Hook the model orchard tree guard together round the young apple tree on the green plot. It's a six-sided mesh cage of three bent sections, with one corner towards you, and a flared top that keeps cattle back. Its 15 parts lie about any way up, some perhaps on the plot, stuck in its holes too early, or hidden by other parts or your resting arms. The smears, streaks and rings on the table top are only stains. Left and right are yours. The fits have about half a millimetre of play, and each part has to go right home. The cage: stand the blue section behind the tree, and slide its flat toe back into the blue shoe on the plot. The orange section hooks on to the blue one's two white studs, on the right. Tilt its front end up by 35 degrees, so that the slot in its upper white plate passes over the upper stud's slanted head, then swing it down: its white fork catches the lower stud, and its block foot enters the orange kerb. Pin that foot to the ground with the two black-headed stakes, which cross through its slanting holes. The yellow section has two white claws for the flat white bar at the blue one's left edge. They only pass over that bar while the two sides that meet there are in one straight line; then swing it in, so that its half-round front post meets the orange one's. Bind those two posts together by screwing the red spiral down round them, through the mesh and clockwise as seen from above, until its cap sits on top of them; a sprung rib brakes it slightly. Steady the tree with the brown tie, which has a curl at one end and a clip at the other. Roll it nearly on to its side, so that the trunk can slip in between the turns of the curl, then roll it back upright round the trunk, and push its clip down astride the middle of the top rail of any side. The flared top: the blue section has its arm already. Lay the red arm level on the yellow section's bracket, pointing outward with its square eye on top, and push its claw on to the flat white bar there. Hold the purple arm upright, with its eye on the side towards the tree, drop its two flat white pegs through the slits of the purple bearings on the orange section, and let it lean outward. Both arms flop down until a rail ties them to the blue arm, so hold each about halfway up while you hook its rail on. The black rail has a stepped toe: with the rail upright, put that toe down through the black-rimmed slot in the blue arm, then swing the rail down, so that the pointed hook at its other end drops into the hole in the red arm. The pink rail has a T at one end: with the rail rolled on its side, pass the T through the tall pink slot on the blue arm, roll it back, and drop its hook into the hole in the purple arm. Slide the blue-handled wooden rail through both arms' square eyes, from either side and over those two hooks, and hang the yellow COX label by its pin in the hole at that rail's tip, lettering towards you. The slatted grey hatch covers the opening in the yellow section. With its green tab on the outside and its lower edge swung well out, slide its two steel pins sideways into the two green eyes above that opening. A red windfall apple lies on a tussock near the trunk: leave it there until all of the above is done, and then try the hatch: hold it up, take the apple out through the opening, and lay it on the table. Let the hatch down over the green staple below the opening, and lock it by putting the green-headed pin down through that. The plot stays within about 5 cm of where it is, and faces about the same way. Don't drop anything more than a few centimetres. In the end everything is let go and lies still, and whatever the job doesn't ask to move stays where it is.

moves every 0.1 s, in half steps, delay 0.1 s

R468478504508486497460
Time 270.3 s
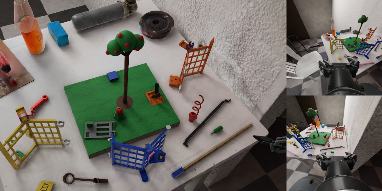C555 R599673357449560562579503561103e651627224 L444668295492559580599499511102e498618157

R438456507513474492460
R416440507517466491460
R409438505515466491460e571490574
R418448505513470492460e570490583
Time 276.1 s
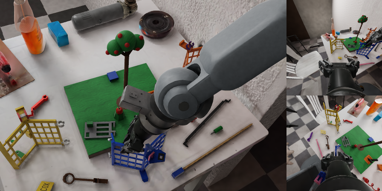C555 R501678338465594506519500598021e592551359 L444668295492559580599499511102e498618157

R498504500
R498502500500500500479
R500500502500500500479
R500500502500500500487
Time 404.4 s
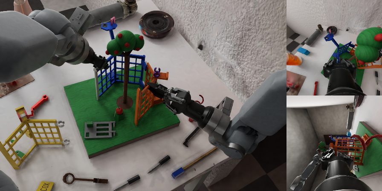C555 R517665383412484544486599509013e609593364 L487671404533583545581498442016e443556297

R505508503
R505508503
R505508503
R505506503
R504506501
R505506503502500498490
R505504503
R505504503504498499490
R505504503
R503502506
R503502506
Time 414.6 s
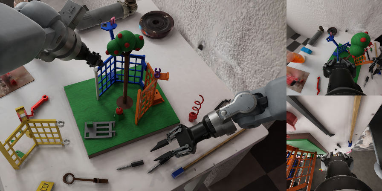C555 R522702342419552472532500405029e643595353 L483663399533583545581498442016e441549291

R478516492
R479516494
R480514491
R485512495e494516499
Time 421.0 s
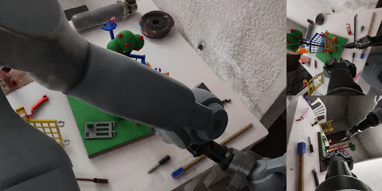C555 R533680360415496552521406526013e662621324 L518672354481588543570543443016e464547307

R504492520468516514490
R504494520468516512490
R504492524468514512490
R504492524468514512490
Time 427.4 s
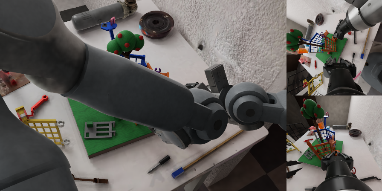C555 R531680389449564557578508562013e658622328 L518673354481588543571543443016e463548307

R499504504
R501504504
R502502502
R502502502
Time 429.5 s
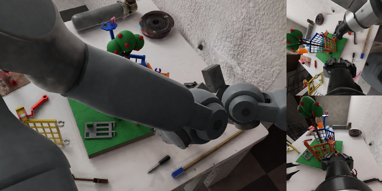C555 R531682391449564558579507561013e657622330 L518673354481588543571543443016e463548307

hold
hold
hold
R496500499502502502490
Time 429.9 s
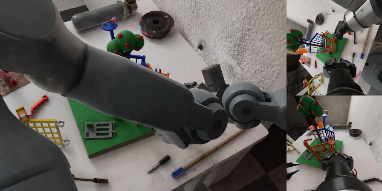C555 R531682391449564558579507561013e657622330 L518673354481588543571543443016e463548307

R493502495
R493504495
R493504497
R492508499
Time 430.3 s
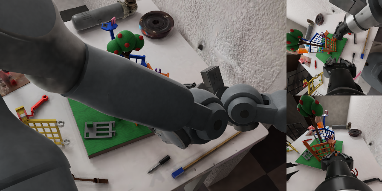C555 R530683391450563559579507561013e656623330 L518673354481588543571543443016e463548307

R492506499
R492506499
R492506499
R492506499
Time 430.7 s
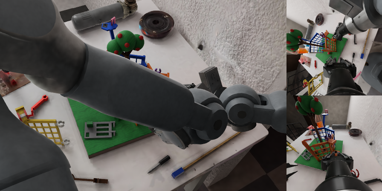C555 R530684392450563559579507561013e655624330 L518673354481588543571543443016e463548307

R492506499e496496509
R492508499e496496509
R500500500
R500500500
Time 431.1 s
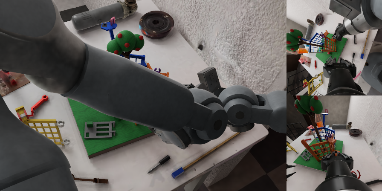C555 R529685392449563559579507561013e655623331 L518673354481588543571543443016e463548307

hold
hold
hold
R498500498500500500514
R498500498500500500513
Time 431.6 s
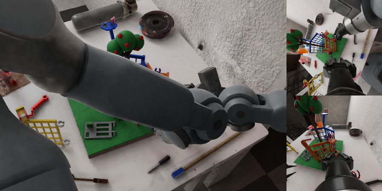C555 R530685393450563559579507561018e655623331 L518673354481588543571543443016e463548307

R498500498500500500511
R496494499
R494494499
R494494499
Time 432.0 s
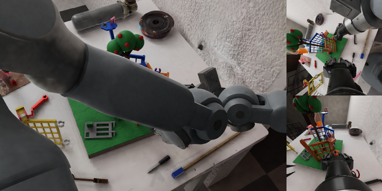C555 R530685393450564559579506561024e655623331 L518673354481588543571543443016e463548307

R496494499
R496494499
R496494499
R496494501
R496494499
R496494499
R496494499
R496494499
R496494499
R496494501
R498496500
R498496500
R498496500
R498496502
hold
R510482488
R524468473
R527462458502494500500
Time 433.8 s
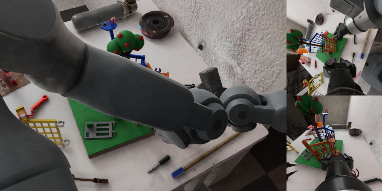C555 R532682390450563559579506561024e658620330 L518673354481588543571543443016e463548307

R526464453502486498500
R522474445503474495505
R520480443505466493505
R520488445505464493500
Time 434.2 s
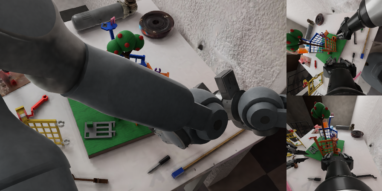C555 R536676378441564549565502576028e667610326 L518673354481588543571543443016e463548307

R519486450505462493500
R520498454505462493500
R517502462505464495500
R518508464503464495500
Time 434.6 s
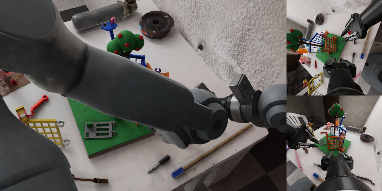C555 R538675369432564535544498590029e673601323 L518673354481588543571543443016e463548307

R519508470503464495500
R519508472503464495500
R517508472503464495500
R512516475501466496500
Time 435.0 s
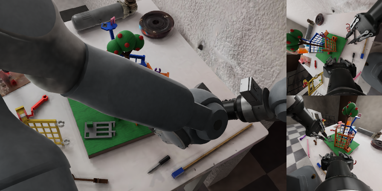C555 R541676361426566517518495598029e675597321 L518673354481588543571543443016e463548307

R509524480501466496500
R505528483501464496500
R505526483499464496500
R503526483499464496500
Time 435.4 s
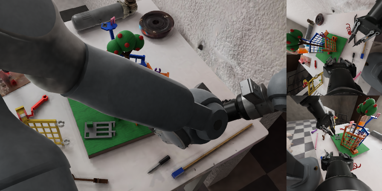C555 R542681355426568496491495599029e673598324 L518673354481588543571543443016e463548307

R503528483499464496500
R502532487499464496500
R501536492499464496500e463542529
R499538496499466494500e459546530
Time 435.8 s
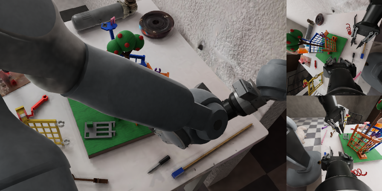C555 R542688351434570474460496592029e666604330 L518673354481588543571543443016e463548307

R496534501497472496500
R496528503498478498500
R499518506500490498500
R501516504500492498500
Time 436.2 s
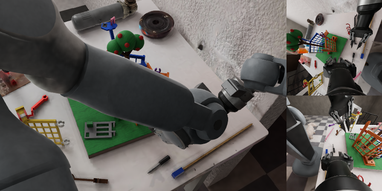C555 R541693350438570465448498586029e660610334 L518673354481588543571543443016e463548307

R502516500500488498500
R500516500500488498500
R498514502500490498500
R500514502500490498500
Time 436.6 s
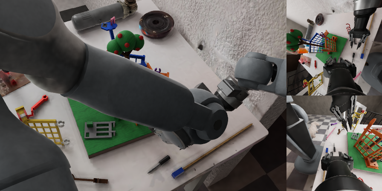C555 R541695350442571459442499581029e657612337 L518673354481588543571543443016e463548307

R500514500500490498500
R500514500499492496500
R500508500
R500504502
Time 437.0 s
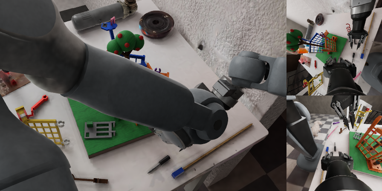C555 R541697350445571457438500579029e654613338 L518673354481588543571543443016e463548307

R502502502
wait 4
R490518492
R481530483502498500500
R482528479
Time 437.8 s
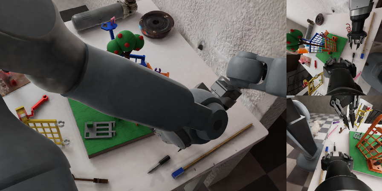C555 R539700348446572457437499578029e653614339 L518673354481588543571543443016e463548307

R487522482
R487520486
R489520486
R492516489
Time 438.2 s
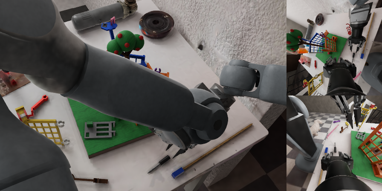C555 R536704346446572457437499578029e651617339 L518673354481588543571543443016e463548307

R495514493
R495512493
R495512493
R495512493
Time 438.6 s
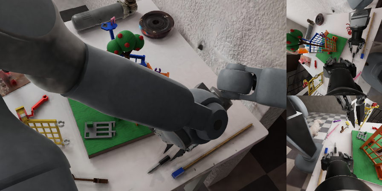C555 R535706345446572457437499578029e650618339 L518673354481588543571543443016e463548307

R495510495
R497508494
R497506496
R499504496500500498471
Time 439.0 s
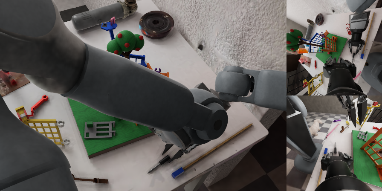C555 R534707344446572457437499578029e649618339 L518673354481588543571543443016e463548307

R500504498500500498471
R500502498500500500481
R500500500500500500488
R500500500500500500488
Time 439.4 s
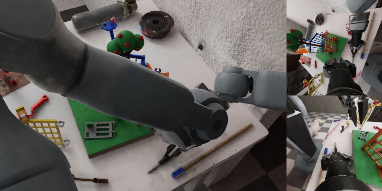C555 R534707344446572457437500578013e649618340 L518673354481588543571543443016e463548307

R500500500500500500488
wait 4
R500470500
R500440500
R496450503
R495454519507506503490
R498446531511514502490
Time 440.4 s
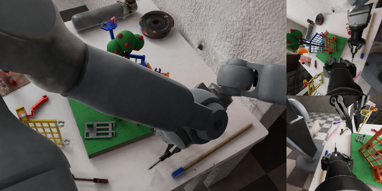C555 R534699345446573458439500579013e652615339 L518673354481588543571543443016e463548307

R494430542515516503490
R494456521511508502490
R494458523513508502490e514494489
R495450538516514499490e518490488
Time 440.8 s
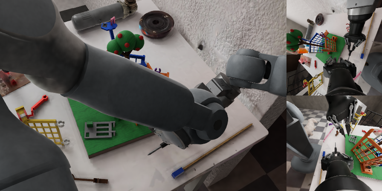C555 R534688353442577472447491584013e656610338 L518673354481588543571543443016e463548307

R493436548518516501490
R495458527512508500490
R498456531514508497490
R497448539517510495490
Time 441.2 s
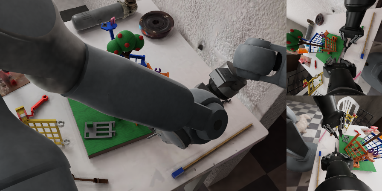C555 R533679360443580485454484587013e658607337 L518673354481588543571543443016e463548307

R495434550522510496490
R495456529516506497490
R497456529517506495490
R501446536521506490490
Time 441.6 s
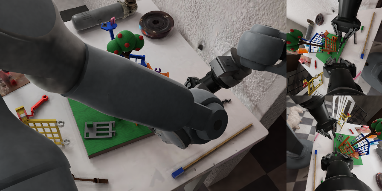C555 R534670368446584499458475587013e658604339 L518673354481588543571543443016e462548307

R497436541523506492490
R501436538526504487490 L513510514507500484500
R509436535529502482490 L525520528515500471500
R499456518519498490490 L514520512507500480500
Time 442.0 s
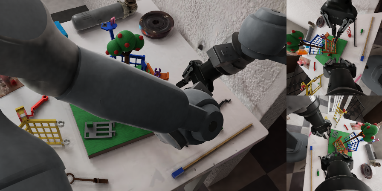C555 R535658376455588516458463583013e656595344 L521674358491587548575538446016e457552306

R503460518520496486490 L516522511506500479500e457542488
R518452531527498479490 L525522528515500469500e443558480
R509458525521500484490e459260522 L512522510509498480500
R520454533524500477490e442266507 L516522509509500480500
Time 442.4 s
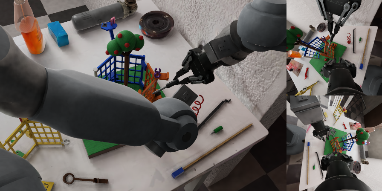C555 R533652377459589522453459578013e651574347 L524678361503584554580530448016e448561303

R531440549533496469490e431290490 L529520527515502469500
R525428556535488469490e438346481 L523534526514500465500
R514432544529484472490 L522530532514498467500
R508436541524482475490 L509522517507498480500
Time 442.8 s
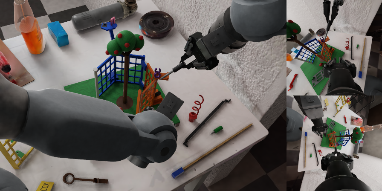C555 R538639387477589540437455563013e639541346 L531682368524574563585515450016e442569300

R504436542522480476490 L499510506
R502446542522478478490
R501454540520476478490e460436473
R507482535516474479490e465450478 Le512484510
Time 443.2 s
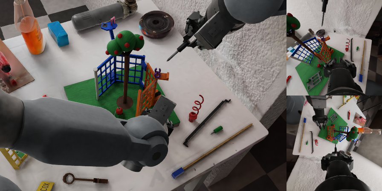C555 R538629394483585549420459544013e632530343 L530683368525573564586514451016e442571299

R509498537518472478490 Le514482510
R512518530514470479490
R507524527511470482490
R507528527509468484490
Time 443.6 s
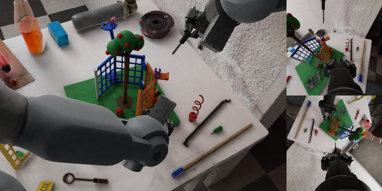C555 R540632401483582555408468520013e627525341 L531683368525573564586514450016e443570300

R505528529507466484490
R505530528505466485490
R502530530504466487490 Le509488504
R502532530502466489490e517524513 Le509488506
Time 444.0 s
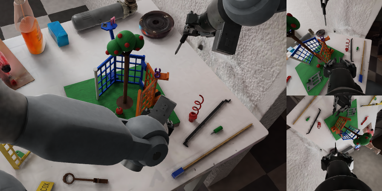C555 R540636406478581554403476497013e628526342 L531683368525573564586514451016e443570300

R502532532501466492490e523530514
R499534529497464496490
R497534529495464497490
R496546523493466497490
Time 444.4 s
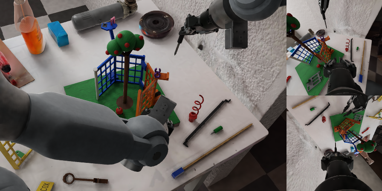C555 R538643412466583545408480467013e630532345 L531683368525573564586514450016e444568301

R489554516494466499490
R485566505490466500490
R480570500488468500490
R488548502492482499490e497540525
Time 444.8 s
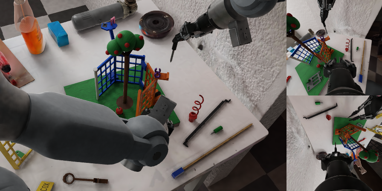C555 R535654413458585531418478448013e629537349 L531683368525573564586514450016e444568301

R487548498490480502490e497546525
R472556493487472506490
R487548498491482504490
R487542498490484502490
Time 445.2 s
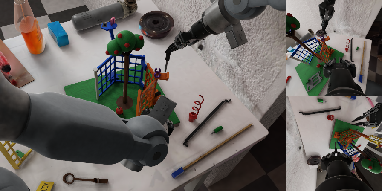C555 R532663412452586519427473438013e626545354 L531683368525573564586514450016e444568301

R480542493489480504490
R483546497489480504490
R492528499494490503490
R492522501494492501490
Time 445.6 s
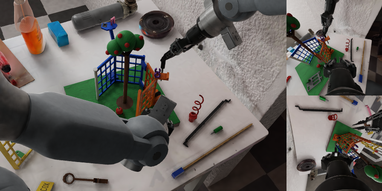C555 R529671411449586507435467431013e621551358 L531683368525573564586514450016e444568301

R487522496492490503490
R490524500494492503490
R493520497494494501490
R493514495494494501490
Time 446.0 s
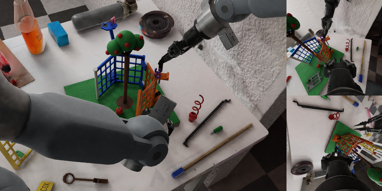C555 R527675410447585499441463429013e618555360 L531683368525573564586514450016e444568301

R493512497496494503490
R496512499496494503490
R493512497496496501490e476504504
R493512497496496501490e472502505
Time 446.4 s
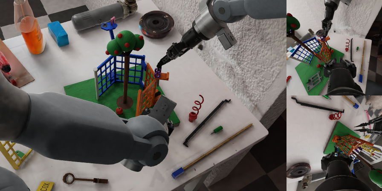C555 R526677409446584495444460427013e615557361 L531683368525573564586514450016e444568301

R498510498
R502506502
R500504498
R500504498
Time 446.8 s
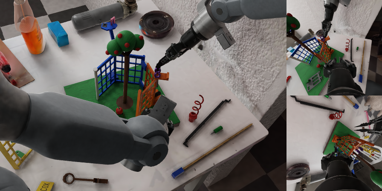C555 R526677410446584495445460427013e613557361 L531683368525573564586514450016e444568301

R500504498
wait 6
R500504498498500498490
R499508496495498497490
R499512496493498497490
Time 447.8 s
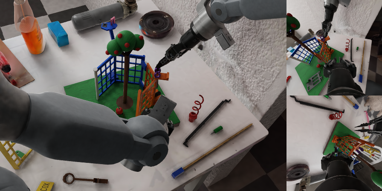C555 R526678409447584493445459427013e612558362 L531683368525573564586514450016e444568301

R500512498493500497490
R502514500493500497490
R500508500e478494500
R502504502e484490499
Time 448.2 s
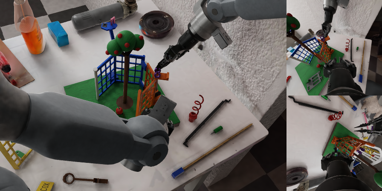C555 R525681408448584489445456429013e609560362 L531683368525573564586514450016e444568301

R504498501
R500496502
hold
hold
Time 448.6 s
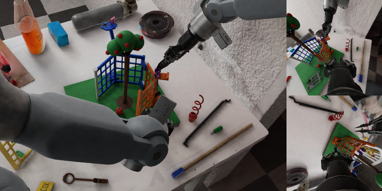C555 R526681409448585489445457429013e608559362 L531683368525573564586514450016e444568301

hold
R500498500502502502490
R500498500504500501490
hold
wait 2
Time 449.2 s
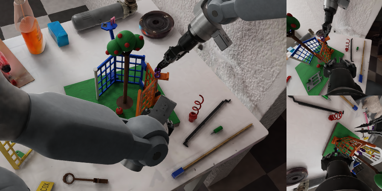C555 R526681409448585490445458428013e608558362 L531683368525573564586514450016e444568301

hold
R502500502
R503500504
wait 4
R500504498
R501508494
R501512492
